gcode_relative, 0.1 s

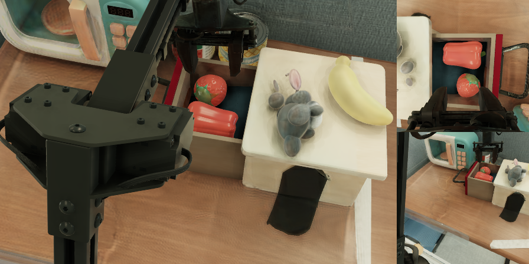R 397 4 116, -16 -15 -98, -11 98 -13, 45. Camera 16 -90 579, 52 15 -84, 28 -96 0

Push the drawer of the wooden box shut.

G91 G1 X-6.1 Y19.6 Z-0.8 A1.3 B-1.0 C0.2 S0.0
